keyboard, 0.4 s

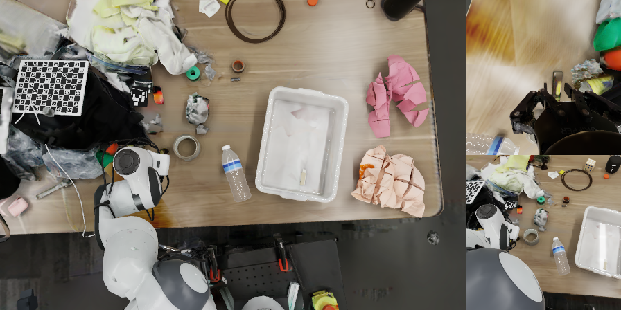R -288 1327 100, -3 100 6, -65 -6 76, 48. Camera 1352, 0 100 10, 100 0 0

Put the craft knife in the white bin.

> f1 x1
